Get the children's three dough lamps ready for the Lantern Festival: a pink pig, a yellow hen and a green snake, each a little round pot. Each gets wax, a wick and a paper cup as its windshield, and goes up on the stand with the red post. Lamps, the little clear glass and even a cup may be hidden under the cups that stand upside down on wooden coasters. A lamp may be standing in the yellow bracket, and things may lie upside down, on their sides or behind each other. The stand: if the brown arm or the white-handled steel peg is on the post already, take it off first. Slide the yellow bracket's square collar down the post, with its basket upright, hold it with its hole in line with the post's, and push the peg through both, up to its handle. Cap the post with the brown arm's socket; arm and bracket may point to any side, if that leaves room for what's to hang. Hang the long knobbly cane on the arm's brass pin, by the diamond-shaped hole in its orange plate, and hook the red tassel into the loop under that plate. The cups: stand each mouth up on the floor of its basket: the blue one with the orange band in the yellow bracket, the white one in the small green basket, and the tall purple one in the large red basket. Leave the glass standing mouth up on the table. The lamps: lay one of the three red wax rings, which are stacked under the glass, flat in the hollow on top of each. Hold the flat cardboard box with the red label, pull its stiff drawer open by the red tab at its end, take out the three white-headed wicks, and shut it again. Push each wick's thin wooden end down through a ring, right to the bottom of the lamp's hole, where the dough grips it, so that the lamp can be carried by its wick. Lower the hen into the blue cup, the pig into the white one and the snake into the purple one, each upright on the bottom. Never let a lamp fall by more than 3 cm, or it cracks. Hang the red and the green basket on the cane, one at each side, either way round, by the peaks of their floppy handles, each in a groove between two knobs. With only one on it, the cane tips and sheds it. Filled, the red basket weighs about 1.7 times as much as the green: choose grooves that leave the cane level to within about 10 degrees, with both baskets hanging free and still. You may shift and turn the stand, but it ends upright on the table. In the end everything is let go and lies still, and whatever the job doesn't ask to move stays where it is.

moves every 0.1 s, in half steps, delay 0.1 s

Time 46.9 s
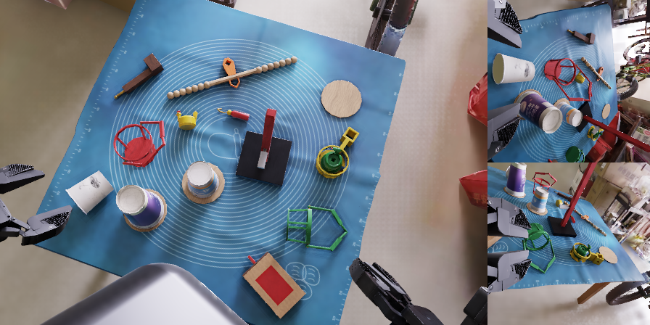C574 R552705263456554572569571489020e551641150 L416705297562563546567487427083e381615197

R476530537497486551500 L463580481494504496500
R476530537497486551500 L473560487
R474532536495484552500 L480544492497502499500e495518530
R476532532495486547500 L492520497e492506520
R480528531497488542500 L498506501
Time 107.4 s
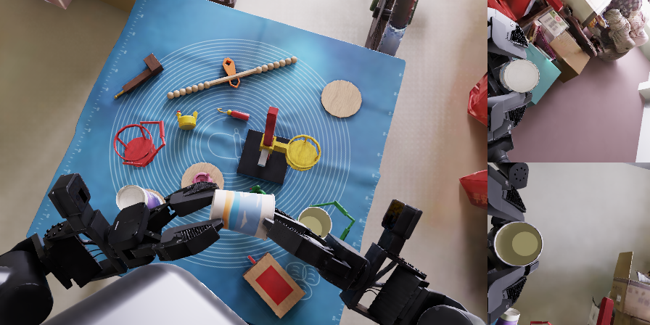C574 R503655278416472547491592539067e593626186 L495653279593471523498435424060e373623250

L500500500498500501506
hold
L498504501
L499504503
L499504503
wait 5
R513506495501498497490 L467510492
R527512491504498494490 L438518485
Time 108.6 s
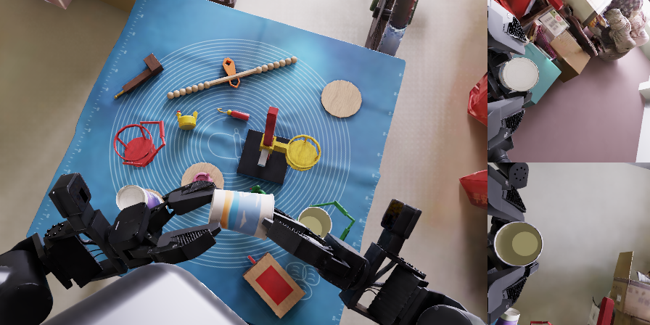C574 R503656278416472547491592539067e594626187 L494653279593470523498435424066e373622250

R530522507508492476490 L436526481
R523526524510486463490 L447522484
R525522539516484456490 L470512490
R525526541518482452490 L491506496
R525524544518482452490
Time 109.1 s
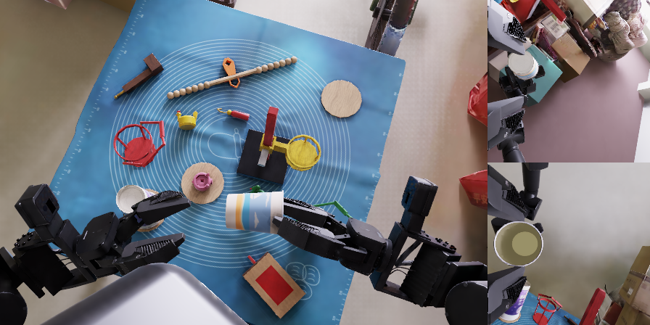C574 R509663281406494535512587547067e597621193 L482657276593471523498434425066e370618249

R525526544516482452490
R523528540516480452490
R523524540518480452490
R523524540517482451490
R523526540516482452490e495480552
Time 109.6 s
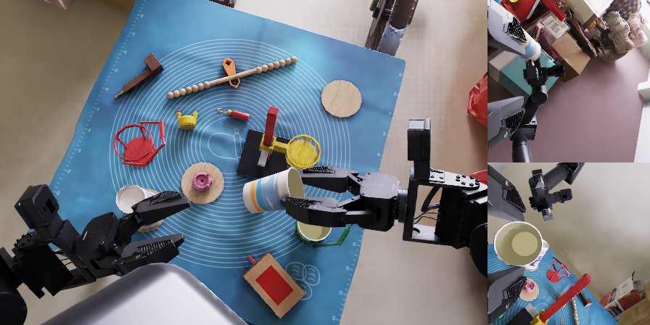C574 R516672291408534520538567564067e599614206 L482657276593471523498434425066e370618249

R520524539517480453490e490482555
R518522540517480453490
R520522539517480451490
R516524537516478452490
R518526536516478452490
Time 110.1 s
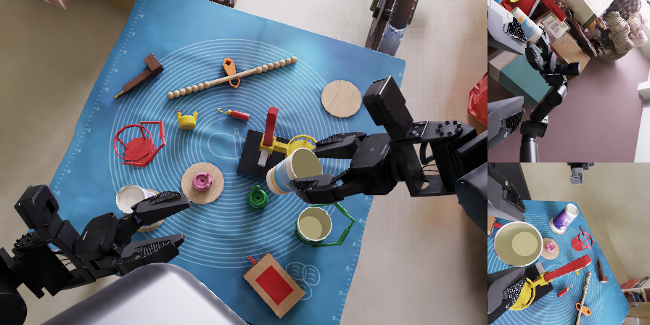C574 R523680301429569513549536579067e597608220 L482657276593471523498434425066e370618249

R521526536516480452490
R518524531514482457490
R515522528513482460490
R512518519510486470490
R506512512507490478490e484498522
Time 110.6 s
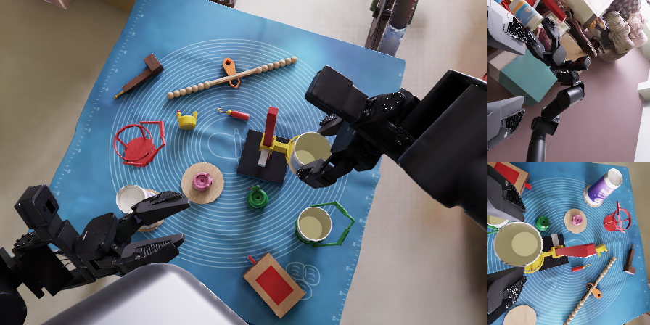C574 R528687310459590514544506590067e591602233 L482657276593471523498434425066e370618249

R507508505503496489490
R493500499
R496500500
R497498499
hold
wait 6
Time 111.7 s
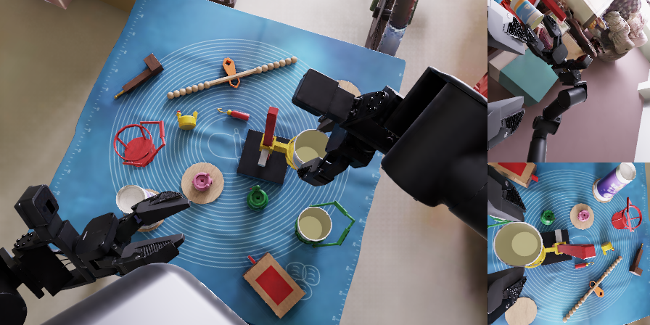C574 R529688311465592515541500591067e589602236 L482657276593471523498434425066e370618249

R501502520500502500490
R502504539500504500490
R499522534
R502538517
R503544501
R501538497
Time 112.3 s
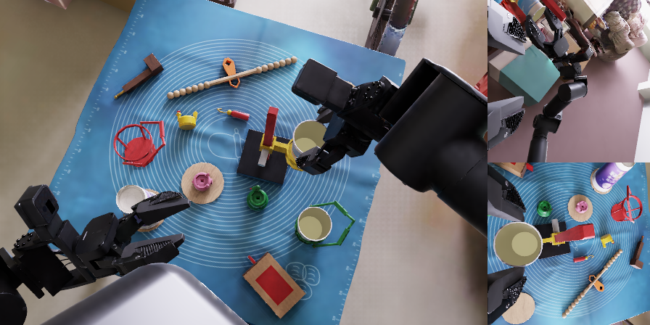C574 R529693316465592516543500590067e586604238 L482657276593471523498434425066e370618249

R498526501
R497522499
R499514498
R499506498
R500502500500500500514
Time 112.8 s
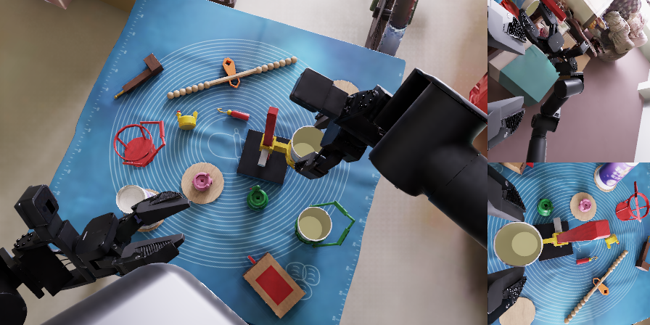C574 R529698316465592516543501590067e584606238 L482657276593471523498434425066e370618249

R500502500500500500510
R500502500500500500508
hold
hold
hold
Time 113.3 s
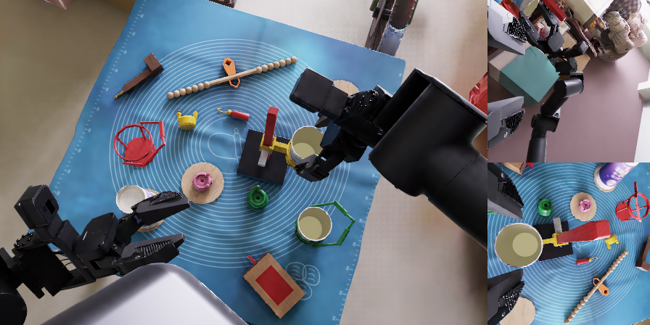C574 R529698316465592516543501590076e585606238 L482657276593471523498434425066e369617250

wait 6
R507474496 L488508511505500513500
R514446493 L475516522510498529500
R503442487504500503500 L464520534515498542500
R484454481505500504500 L458524537516498548500
R444484457505500509500 L453524540518498552500
R417504444507500514500 L454524537518500552500
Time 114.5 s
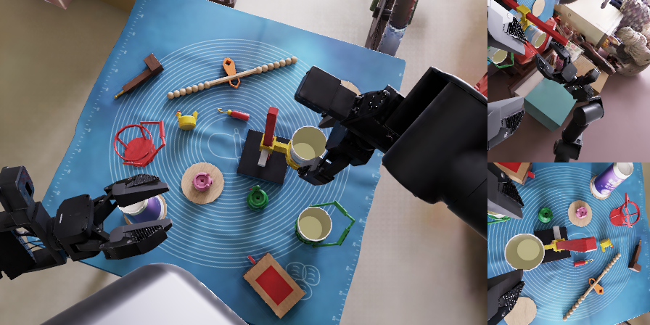C574 R526689311463591519544499590076e589606234 L473664285597505525524448418066e367598264

R394518429506498521500 L455524534516500553500
R389518433509500522500 L456524536516500553500
R380518445512500528500e484580447 L461522529515500546500
R375518454515498533500e476584445 L464520527514500540500
R374520461514500536500 L476514519508500529500
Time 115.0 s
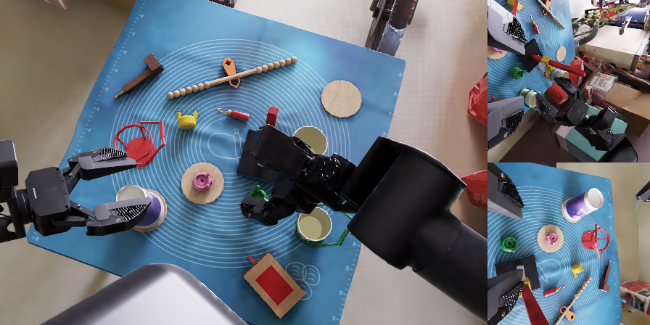C574 R500693298446580526543499590076e587619224 L462670293587540530542473413066e371576281

R375522467514500536500 L484508517506500521500e530460532
R376524469516500535500 L493502508504500512500e519480519
R379528465514500536500
R394526469511500530500
R413524475508502525500e442552467
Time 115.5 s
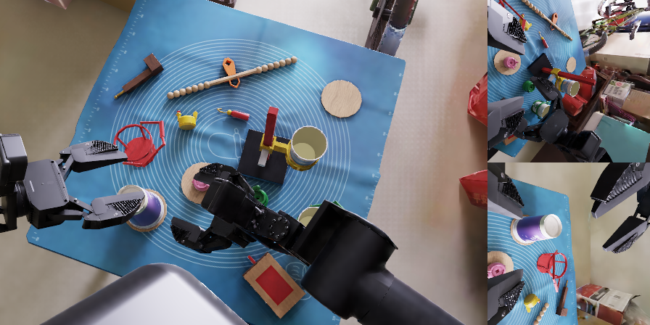C574 R468698291424554537543499590076e577636214 L459672296581550532545482413066e376568286

R437518483506502517500e452538473
R455514487505502513500
R481504498504500507500
R496506497
hold
